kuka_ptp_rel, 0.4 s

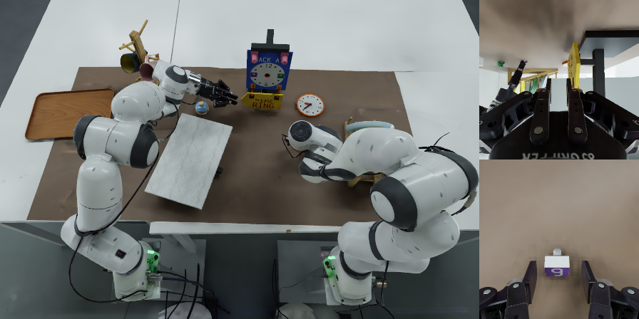R joints -17 -3 39 -149 -44 155 92, 448 -251 20, 33 -18 -93, -49 -87 0, 48. L joints -32 32 11 -96 -79 112 -58, 630 38 112, -5 -88 -47, 100 -6 1, 24. Camera -168 -4 1145, 44 1 -90, 2 -100 0

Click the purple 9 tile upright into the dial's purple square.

R: PTP_REL {A1 0.06, A2 -0.23, A3 -0.10, A4 -0.16, A5 -0.15, A6 0.15, A7 -0.02}
R: GRIP(8.0)
L: GRIP(23.8)
